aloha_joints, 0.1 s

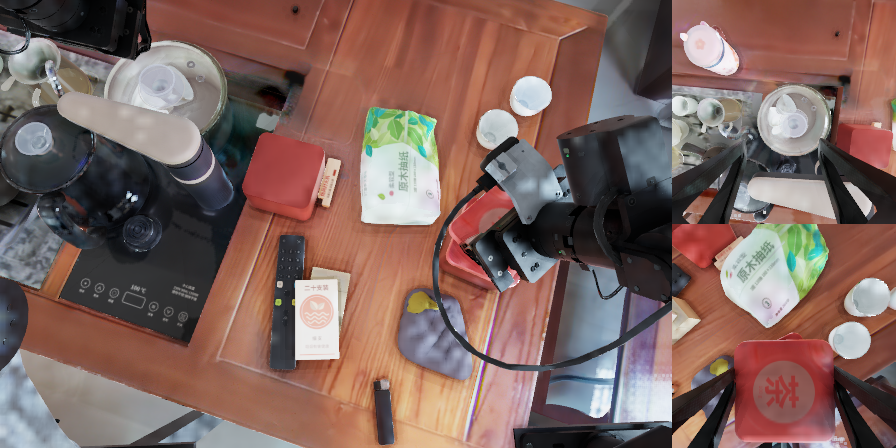R joints 20 81 54 -41 -8 -16, 289 -178 102, 32 27 -91, 61 -79 -2, 95. L joints -6 128 139 -81 -1 8, 493 258 203, 34 -3 -94, -24 -97 -6, 75. Camera 163 30 626, 25 -3 -97, -4 -100 2
[-0.109, 2.243, 2.433, -1.411, -0.013, 0.144, 0.77, 0.356, 1.408, 0.949, -0.710, -0.141, -0.275, 0.97]

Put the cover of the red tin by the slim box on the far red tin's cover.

[-0.109, 2.250, 2.425, -1.405, -0.012, 0.143, 0.78, 0.356, 1.407, 0.961, -0.716, -0.141, -0.277, 0.94]
